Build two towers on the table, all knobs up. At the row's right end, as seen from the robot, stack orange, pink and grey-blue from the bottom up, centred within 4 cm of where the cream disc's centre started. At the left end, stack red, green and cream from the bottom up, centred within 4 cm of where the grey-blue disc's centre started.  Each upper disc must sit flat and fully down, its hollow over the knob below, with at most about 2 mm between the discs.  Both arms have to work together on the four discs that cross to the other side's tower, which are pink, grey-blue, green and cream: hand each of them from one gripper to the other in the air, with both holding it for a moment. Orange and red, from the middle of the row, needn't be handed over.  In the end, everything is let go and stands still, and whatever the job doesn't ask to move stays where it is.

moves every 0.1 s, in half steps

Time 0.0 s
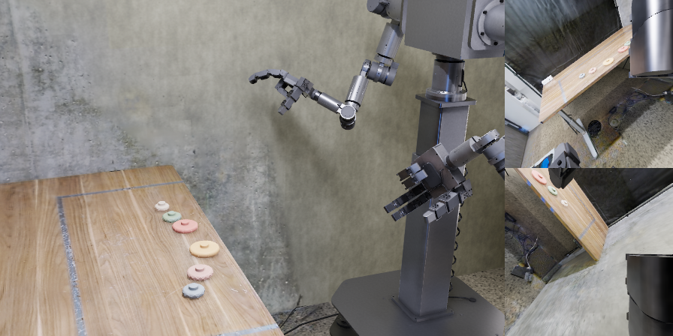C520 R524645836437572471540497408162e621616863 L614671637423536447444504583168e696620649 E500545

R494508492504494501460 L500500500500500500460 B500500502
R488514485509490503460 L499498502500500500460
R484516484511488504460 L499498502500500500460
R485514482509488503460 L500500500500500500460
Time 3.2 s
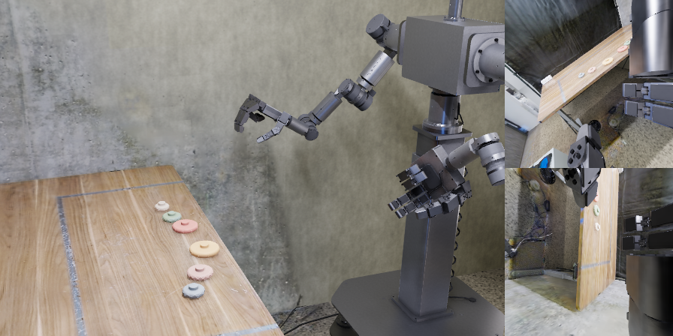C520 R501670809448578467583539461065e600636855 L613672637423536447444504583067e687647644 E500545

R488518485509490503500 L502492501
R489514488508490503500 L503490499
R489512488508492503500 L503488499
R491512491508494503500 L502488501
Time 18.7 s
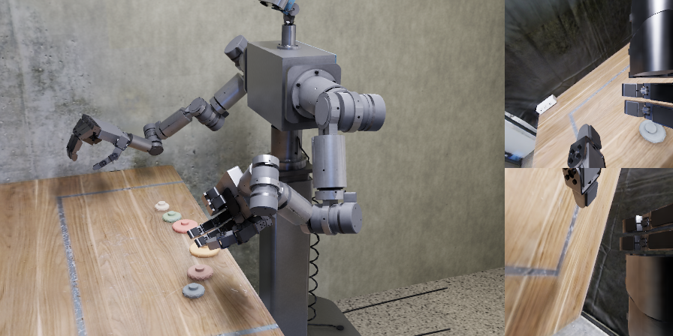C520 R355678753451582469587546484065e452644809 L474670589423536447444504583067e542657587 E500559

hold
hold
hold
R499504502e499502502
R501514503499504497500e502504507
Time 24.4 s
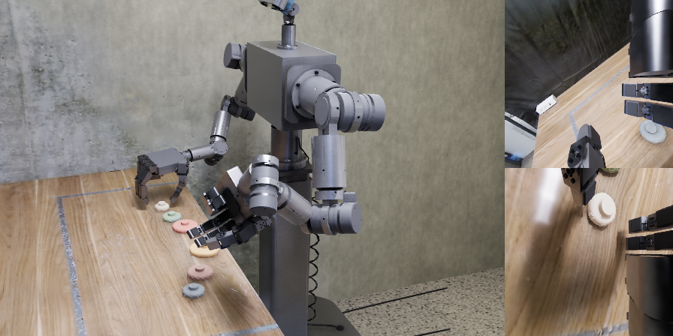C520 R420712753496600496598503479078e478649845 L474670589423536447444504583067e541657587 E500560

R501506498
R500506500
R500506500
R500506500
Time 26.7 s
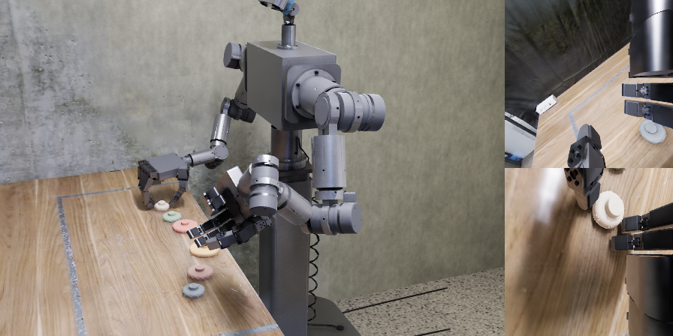C520 R421716751497600496598502479049e478651842 L474670589423536447444504583067e541657587 E500560

hold
R500476500
R500450500
R500422500
R499402502
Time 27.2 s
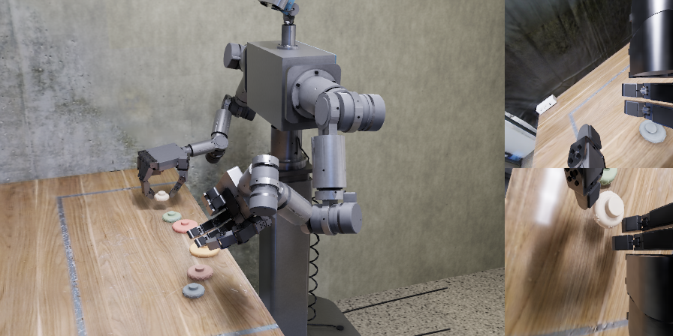C520 R421704751497600496598503480049e479649846 L474670589423536447444504583067e541657587 E500560

R501440498
R503486499
hold
hold
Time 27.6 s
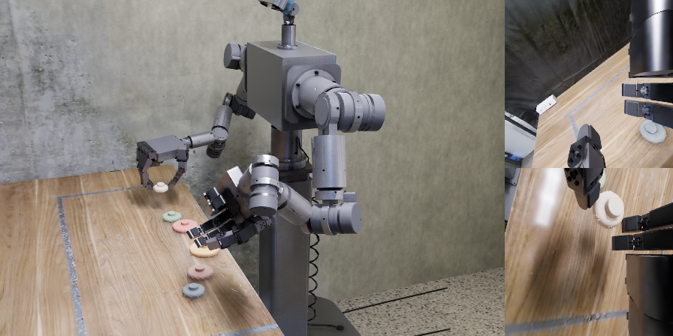C520 R421698751496600495598502479049e479648847 L474670589423536447444504583067e541657587 E500560

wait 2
R497506491e497506491
R487518464501496498500e487516470
R477532429499492496500e475528443
R470536399499490496500e463532416
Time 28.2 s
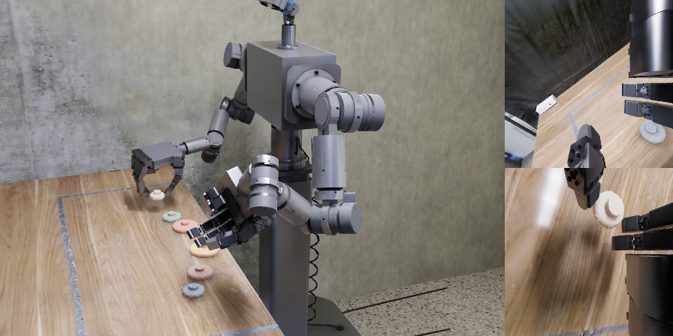C520 R417704741499600496599500483049e476651839 L473670589423536447444504583067e541657587 E500560

R465532379500488494500e456528399
R464520368500486494500e453518389
R466508368501486496500e455506388
R474498382501486496500e460496398
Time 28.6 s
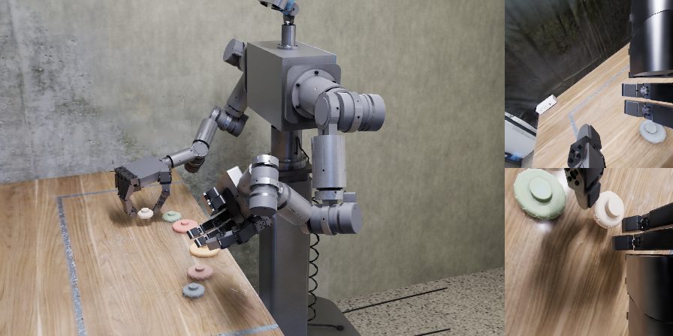C520 R411709715504600497600496493049e467654818 L474670589423536447444504583067e541657587 E500560

R480490407501490498500e472490421
R487490445e483492450
R495494477e494496481
R499500496
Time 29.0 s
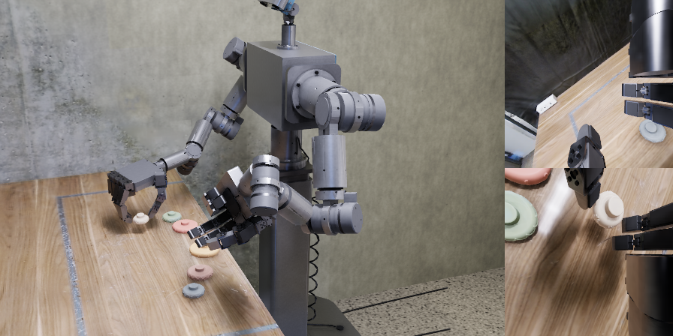C520 R410707704505600497600495497049e463653808 L474670588423536447444504583067e542657587 E500560

hold
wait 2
R500512500
R498524499
R498522499
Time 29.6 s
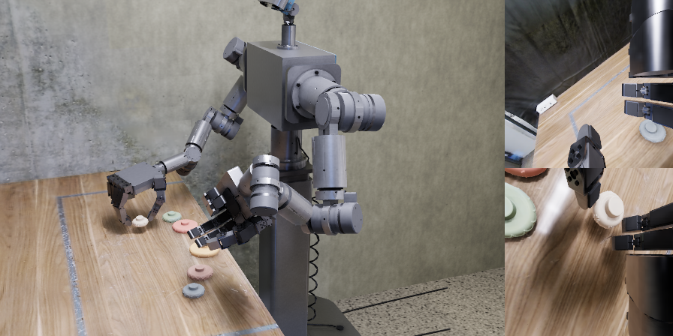C520 R409710704505600498600495496049e463653807 L474670588423536447444504583067e542657587 E500560

R500522500498498499500
R500526500
R497520503
R497516501
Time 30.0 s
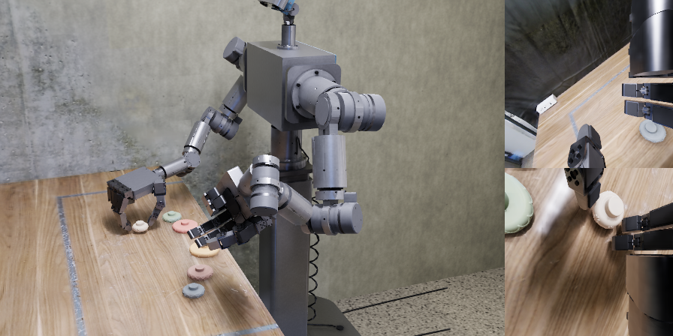C520 R409715704506600497600494497049e462652806 L474670588423536447444504583067e542657587 E500560

R501518498
R500512500
hold
R500500500499500502526
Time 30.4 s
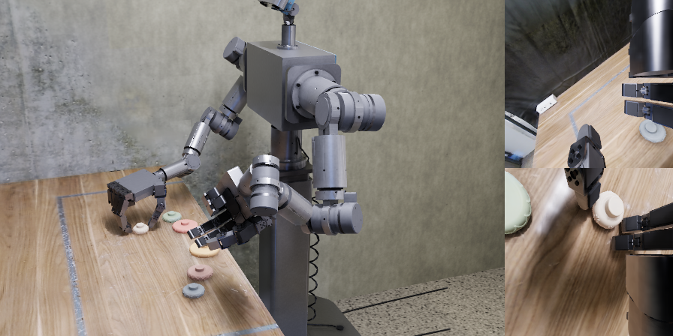C520 R409716704505600496600495497056e462652805 L474670588423536447444504583067e542657587 E500560

R500500500499500502526
R500502500500500500509
hold
hold
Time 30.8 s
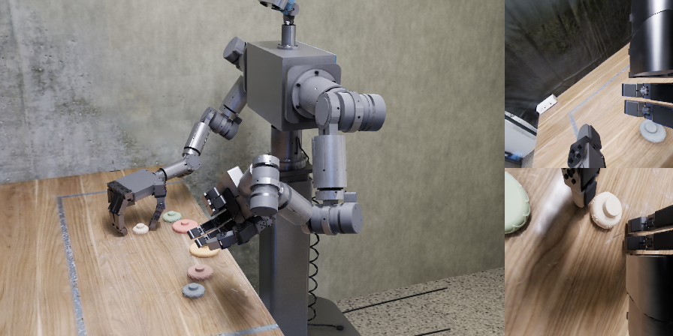C520 R408716704505600496600495497074e462652805 L474670588423536447444504583067e542657587 E500560

hold
R499476502
R500450500
R501420498498502499534
R500402500498502499534
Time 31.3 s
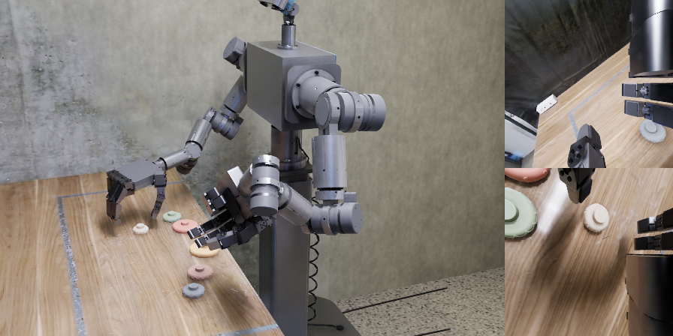C520 R409706704504600498600496498096e463653808 L474670588423536447444504583067e542657587 E500560

R503440499497500497511
R503486499
hold
hold
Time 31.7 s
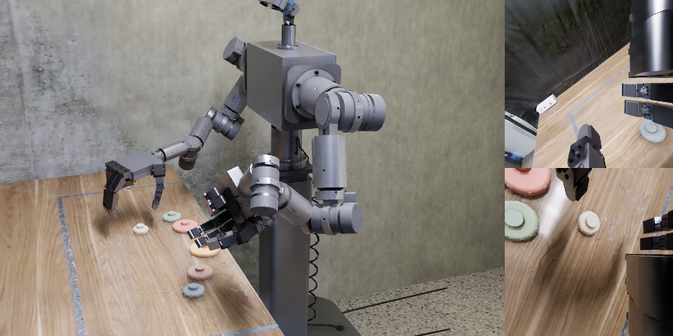C520 R409698704505600496600495497108e464654809 L474670588423536447444504583067e542657587 E500560

hold
R531508477500492500500e504504487
R609526421502474501500e518508458
R698538368502456501500e533510427
R747530353499446502500e544508411
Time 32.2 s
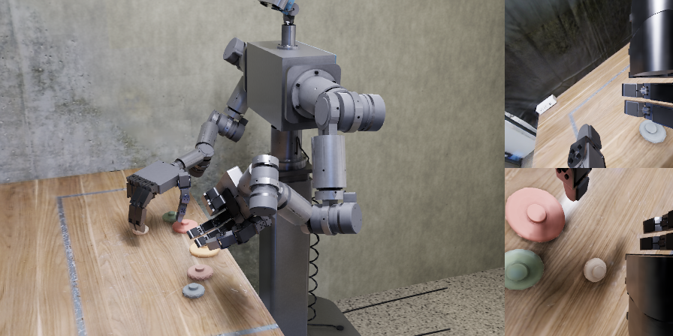C520 R437704685505600498598496520108e468655801 L474670589423536447444504583067e541657587 E500560

R734516380498448506500e546502420
R659506429498466506500e532500448
R564502473499486502500e513500479
R508500494
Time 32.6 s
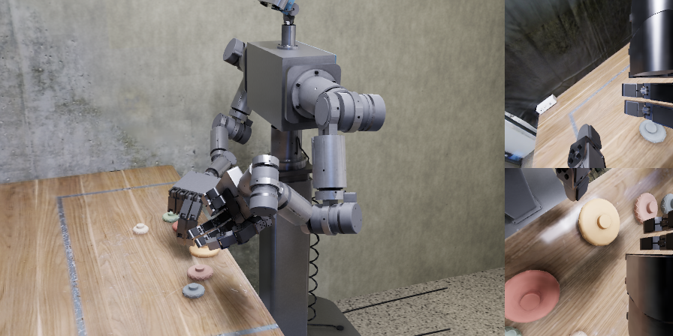C520 R466705672503600498591498540108e474655791 L474670588423536447444504583067e541657587 E500560

hold
hold
hold
R501514498e502500494
R502538494e503494480
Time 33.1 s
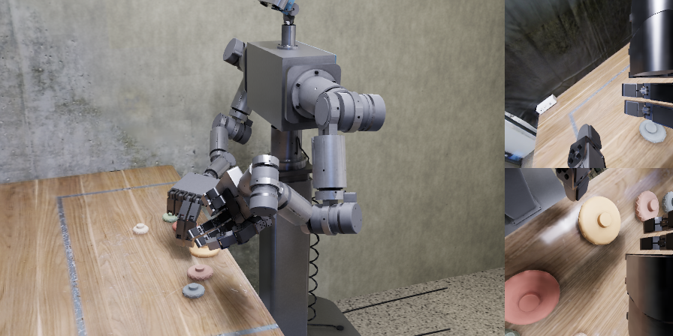C520 R465708672504600498592497540108e474655790 L474670588423536447444504583067e541657587 E500560

R500552494e504490470
R497540495e503492473
R497516497e502496488
hold
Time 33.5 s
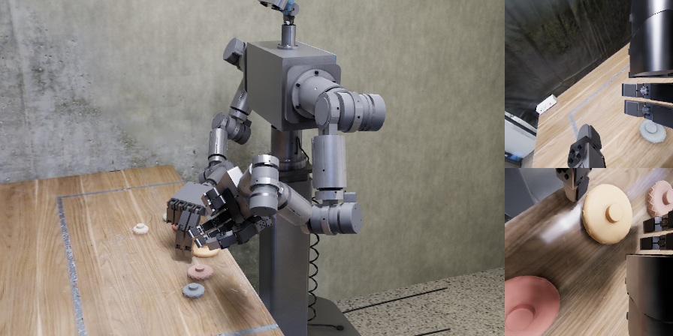C520 R464714671503600498592497540108e475653786 L474670588423536447444504583067e541657587 E500560

hold
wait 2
R503506499500500500491
R506512496500500500491
R505510497500500500493
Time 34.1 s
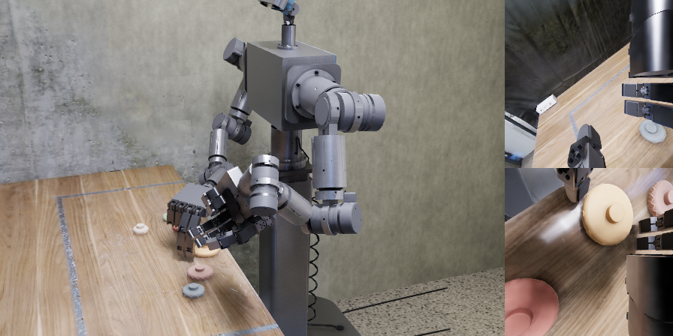C520 R465715670503600498592498540099e475653785 L474670588423536447444504583067e541657587 E500560

R503506499
R500504500500500500478
R500502500500500500479
R500500500500500500493
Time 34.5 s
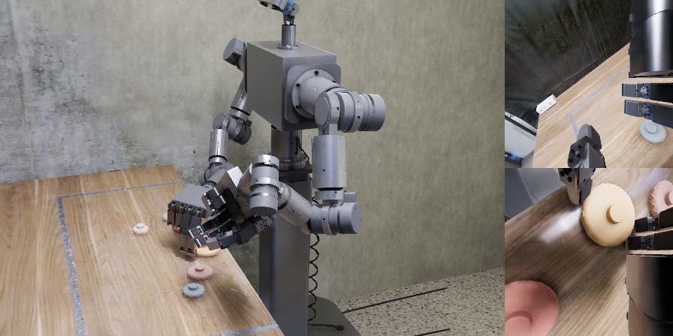C520 R465715670503600498592498539080e475653785 L474670588423536447444504583067e541657587 E500560

hold
hold
hold
R500476500
R500452500
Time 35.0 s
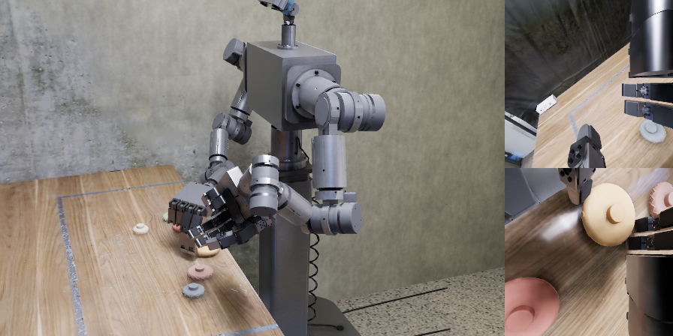C520 R465712671502600499592499540080e476654787 L474670588423536447444504583067e541657587 E500560

R501418498
R503396499
R504388499
R504388499
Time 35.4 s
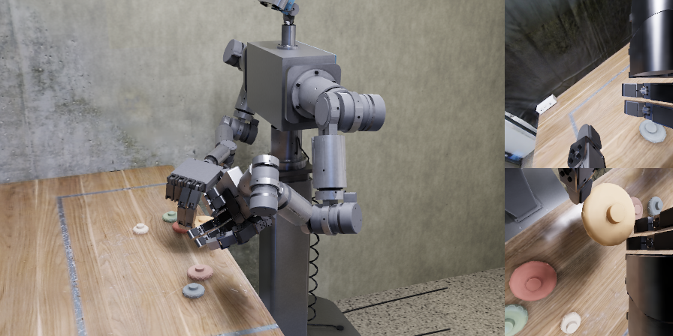C520 R464691671500600500592500540080e479657792 L474670588423536447444504583067e541657587 E500560

R508434496
R508482496e494498498
Re487498500
hold
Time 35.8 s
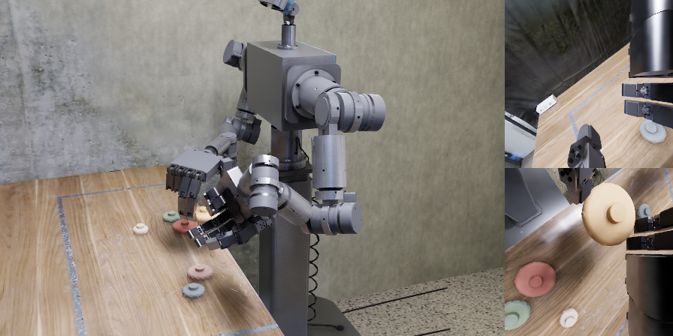C520 R466686670503600498592498540080e481657791 L474670588423536447444504583067e541657587 E500560

hold
hold
R484508516501508498500e503504509
R443532563501528492500e511516542
R396560628503550484500e523524584
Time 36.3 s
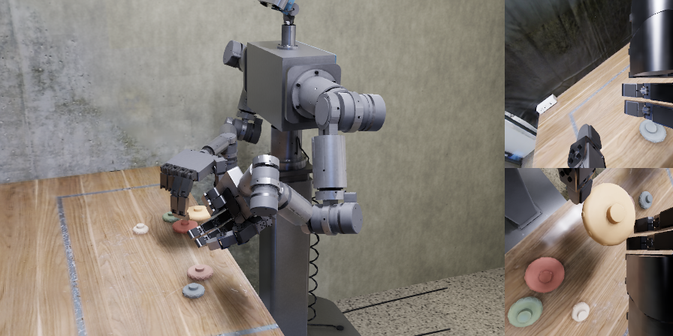C520 R457690679507600497596494526080e483659798 L474670588423536447444504583067e542657587 E500560

R366580691505566485500e535524617
R363574739506576489500e544512637
R374554766507574498500e548496641
R399526755507564504500e545482629
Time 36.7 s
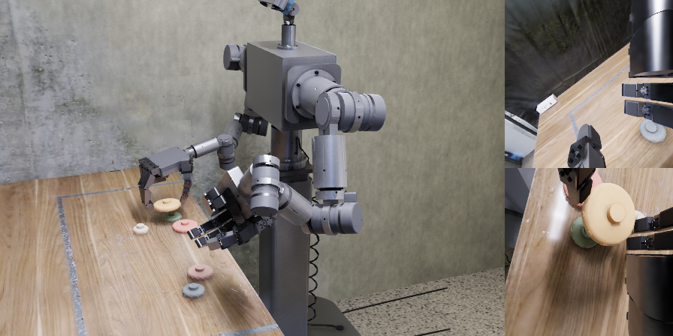C520 R429702729510599496596489473080e491661823 L474670588423536447444504583066e542657587 E500560

R430506708506550508500e536476601
R463496629504530508500e521482562
R490498549503510503500e509492524
R499500508
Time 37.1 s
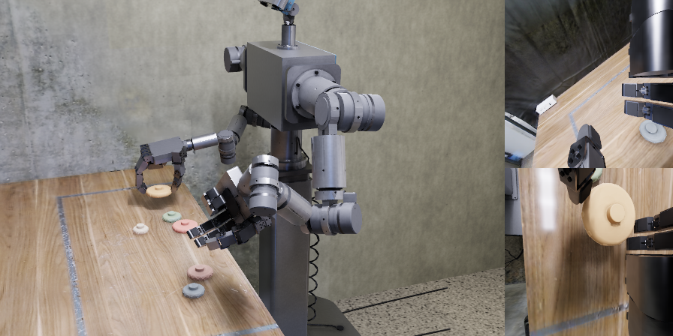C520 R421702753505600497589494455080e496657836 L473670588423536447444504583066e541657587 E500560

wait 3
L500502500e502502501
L498506499496500499500e500500500
L496512501495502496500e500500500
L492518499491502495500e499498497
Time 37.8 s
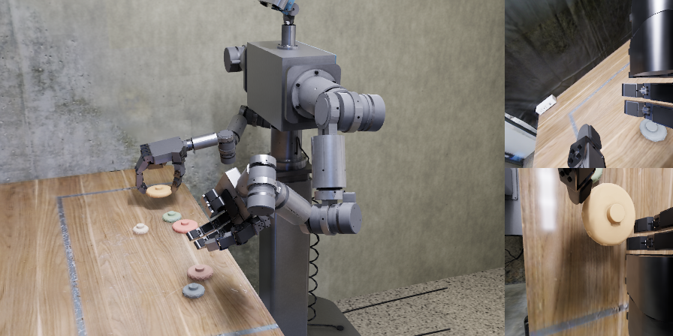C520 R421702753505600497589494455080e496657836 L473672589423536446445507583067e541657587 E500560

L488522498487504494500e499498497
L488526498485506493500e497498497
L487532496482506492500e497496497
L485536493475506492500e497496497
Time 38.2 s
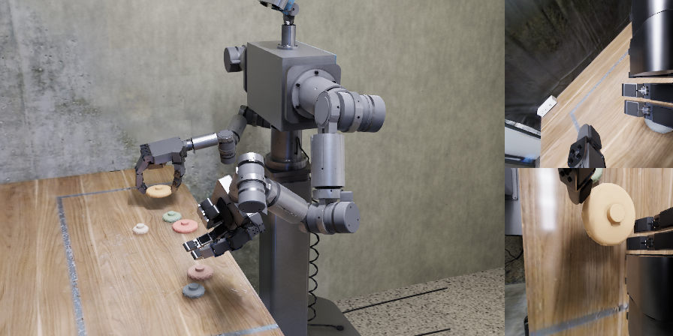C520 R421702753505600497589494455080e496657836 L470678588423533445449521583067e540656586 E500560

L486538491472508490500e497496495
L487540489470512490500e496494494
L487540483465514490500e496492492
L487540477461514491500e499492491
